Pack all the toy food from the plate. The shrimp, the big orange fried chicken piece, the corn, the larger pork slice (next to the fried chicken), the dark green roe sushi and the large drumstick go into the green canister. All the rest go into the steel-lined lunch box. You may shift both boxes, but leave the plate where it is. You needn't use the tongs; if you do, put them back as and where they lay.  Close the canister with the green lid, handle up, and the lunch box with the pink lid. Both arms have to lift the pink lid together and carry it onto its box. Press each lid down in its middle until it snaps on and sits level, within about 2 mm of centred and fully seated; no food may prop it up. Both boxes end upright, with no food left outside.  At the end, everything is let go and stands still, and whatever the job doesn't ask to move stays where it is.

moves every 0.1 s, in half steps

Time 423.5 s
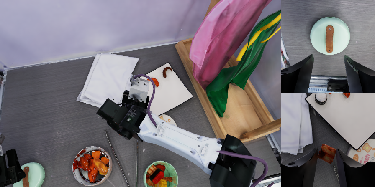C565 R498666313516563576597504476036 L396669252492596528597500526058

R408478352495462497490
R410482351493462494490
R408478352495462497490
R404474353494462499490
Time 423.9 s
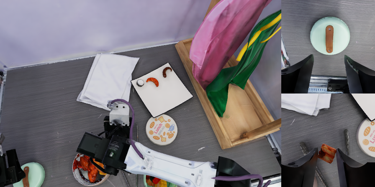C565 R484664290502566575600502496036 L396669252492596528597500526058

R404484353495462497490
R408498352493462493490
R410504351494462491490
R419506367495466493490
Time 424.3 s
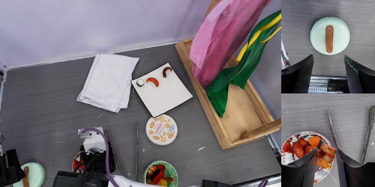C565 R471663270489568572599501514036 L396669252492596528597500526058

R428506383497470495490
R458504426499480496490
R479500463501488496490
R495496487503494496490
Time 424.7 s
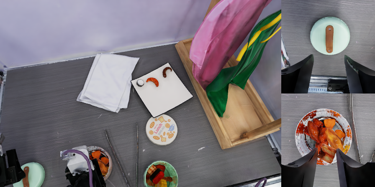C565 R462665256482571568597500526036 L396669252492596528597500526058

R495490493
R493490494
R493490494
R493492494
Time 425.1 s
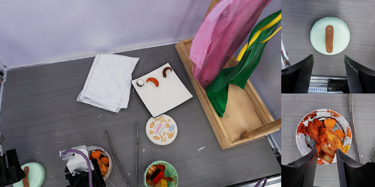C565 R462665256482571568597500526036 L396669252492596528597500526058

R497498495
R497500495
R499500496
hold
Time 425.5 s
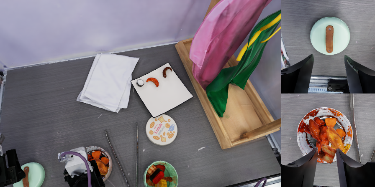C565 R462665255481571568596499527036 L396669252492596528597500526058

R500496502
R499496504
R501496506
R501496506
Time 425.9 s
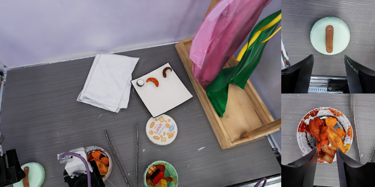C565 R462665255481570569596499528036 L396669252492596528597500526058

R499498504
hold
hold
hold
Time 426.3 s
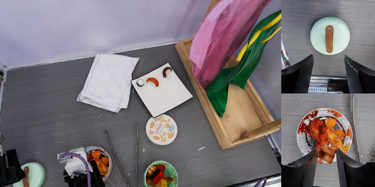C565 R462664256481570569596498527036 L396669252492596528597500526058

R500514498
R503530495
R504544493
R508556489
R502536490
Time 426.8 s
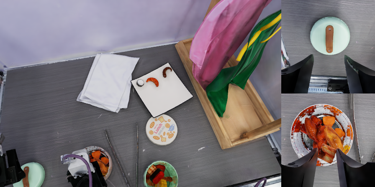C565 R463670255483570569596496528036 L396669252492596528597500526058

R498518491
R495504493499502506490
R499504496
R501504494
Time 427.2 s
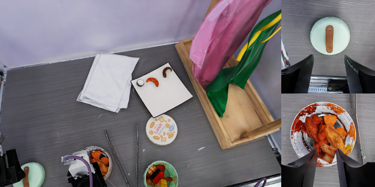C565 R462671255482570569596497528036 L396669252492596528597500526058

R503506495
R503504496499502504514
R503504496500500502511
R500498498500500502511
